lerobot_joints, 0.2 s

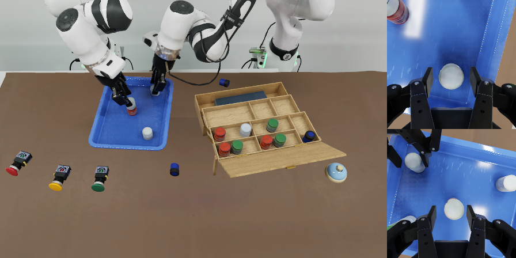R joints 13 -22 6 -158 30 138 -100, 347 -228 76, -4 31 -95, 99 15 0, 52. L joints -31 15 -37 -131 9 161 12, 256 -145 38, 5 -33 -94, -99 -16 1, 53. Camera 1050 -25 873, -58 2 -81, 2 100 1
{"right_j1.pos": 12.7, "right_j2.pos": -21.6, "right_j3.pos": 6.4, "right_j4.pos": -157.9, "right_j5.pos": 30.4, "right_j6.pos": 137.7, "right_j7.pos": -100.5, "right_grip.pos": 60, "left_j1.pos": -30.5, "left_j2.pos": 14.5, "left_j3.pos": -37.4, "left_j4.pos": -131.2, "left_j5.pos": 8.8, "left_j6.pos": 161.5, "left_j7.pos": 11.8, "left_grip.pos": 60}

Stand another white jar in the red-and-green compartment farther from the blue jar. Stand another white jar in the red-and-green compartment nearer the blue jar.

{"right_j1.pos": 13.1, "right_j2.pos": -19.7, "right_j3.pos": 5.9, "right_j4.pos": -156.9, "right_j5.pos": 32.6, "right_j6.pos": 137.7, "right_j7.pos": -103.3, "right_grip.pos": 60, "left_j1.pos": -30.8, "left_j2.pos": 14.1, "left_j3.pos": -37.1, "left_j4.pos": -131.7, "left_j5.pos": 8.9, "left_j6.pos": 162.0, "left_j7.pos": 11.5, "left_grip.pos": 60}
